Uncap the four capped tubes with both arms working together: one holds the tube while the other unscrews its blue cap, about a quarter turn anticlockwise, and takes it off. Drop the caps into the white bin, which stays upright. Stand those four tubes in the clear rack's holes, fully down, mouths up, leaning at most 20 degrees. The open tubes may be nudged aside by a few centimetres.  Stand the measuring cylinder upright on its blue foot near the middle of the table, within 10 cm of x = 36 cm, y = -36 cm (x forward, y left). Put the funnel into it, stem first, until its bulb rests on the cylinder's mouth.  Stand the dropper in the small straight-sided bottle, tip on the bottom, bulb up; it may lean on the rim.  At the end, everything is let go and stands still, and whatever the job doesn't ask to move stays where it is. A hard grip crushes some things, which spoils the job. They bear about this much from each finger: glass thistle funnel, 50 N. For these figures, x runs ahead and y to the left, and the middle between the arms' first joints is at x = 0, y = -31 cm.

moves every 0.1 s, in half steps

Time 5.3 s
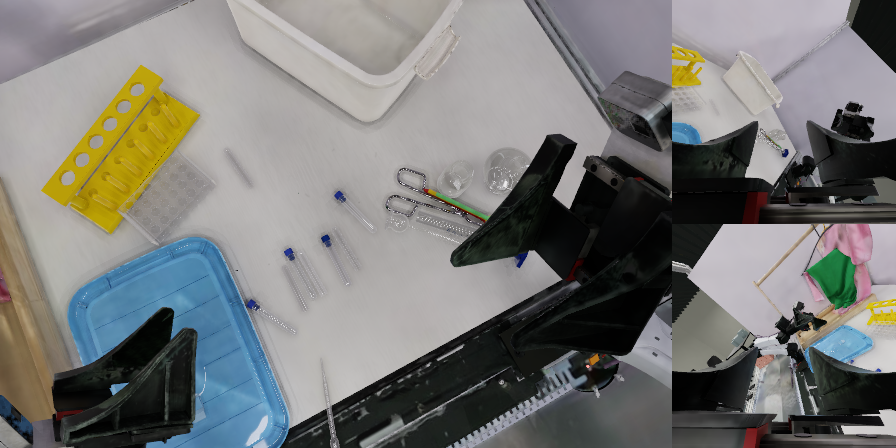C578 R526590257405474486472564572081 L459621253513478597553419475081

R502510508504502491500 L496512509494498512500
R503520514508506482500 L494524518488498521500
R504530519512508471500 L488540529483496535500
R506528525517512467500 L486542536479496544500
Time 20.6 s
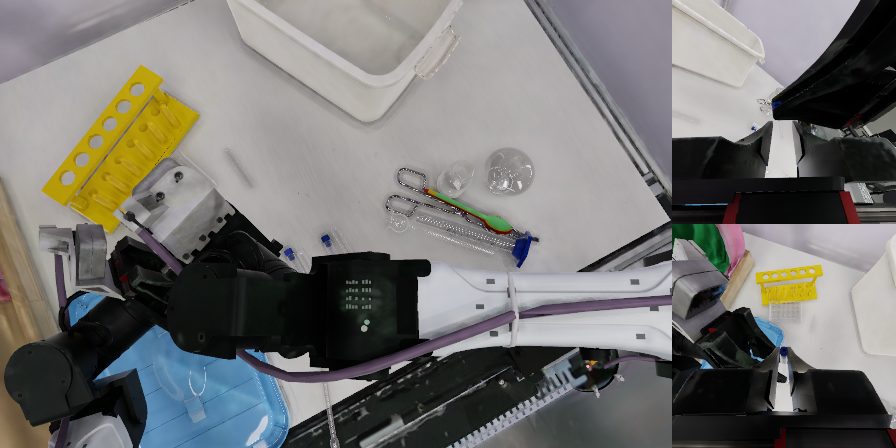C578 R465633276433550555564501577011 L472639272575492566548438438034

R501518496 L498518502489498498500
R497510497 L498518502489498498500
R499506496 L500516502491498498500
L500512500494498499500
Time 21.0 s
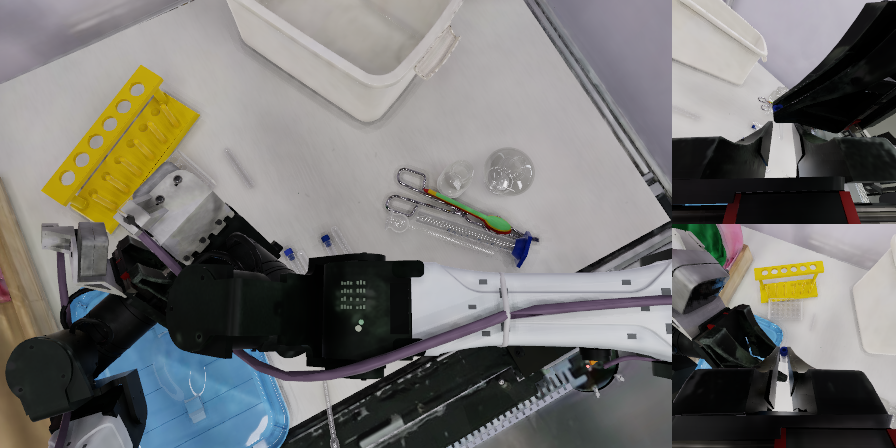C578 R465635275434551555564500577011 L471640272574493567548435441034

L500508500
L500506498
hold
hold
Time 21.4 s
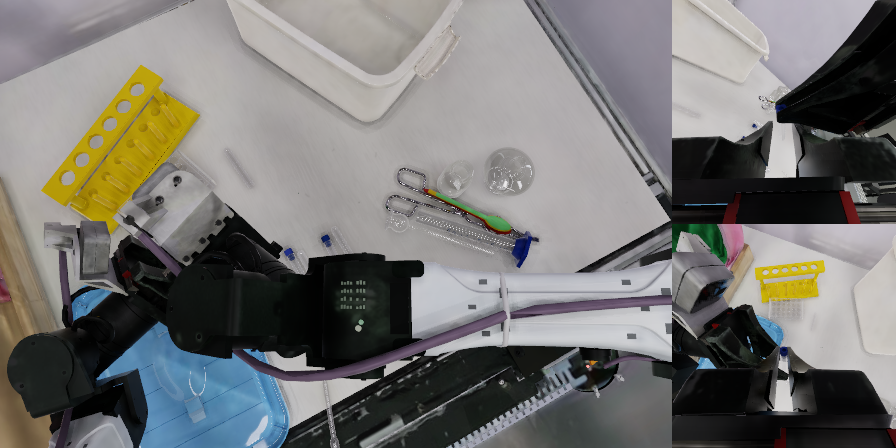C578 R465635275434552554563500577011 L471641273574494567548434442034

hold
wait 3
L502500498500502500466
R498496502 L500502498500502500466
L500502498500502500479
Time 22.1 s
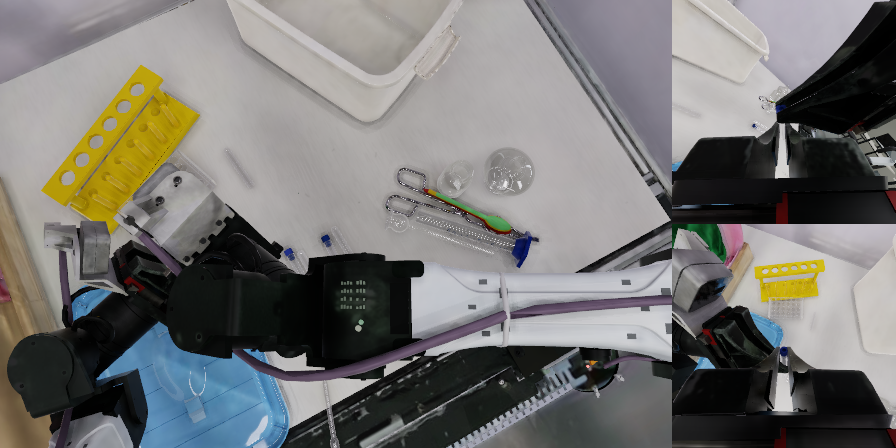C578 R465635275434552554563500577011 L471641273574494567548434442011

L500502498500500500490
R498496498494490508490 L500500500500500500490
R498496498487480513490 L500500500500500500490
R497496497478468519490
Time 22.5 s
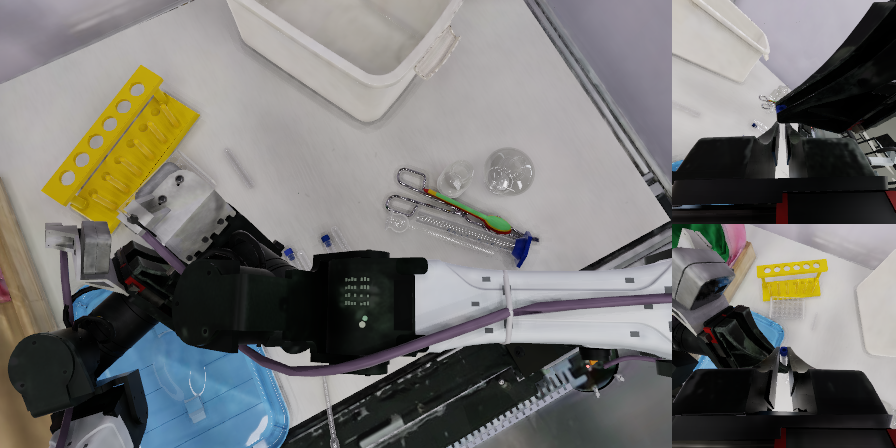C578 R465636275431552550560503580011 L471642272574495567548434442011

R498492498473460525490
R497490497471454527490 L500496500
R497490497473454527490 L500496500
R497490495473452527490 L498496500
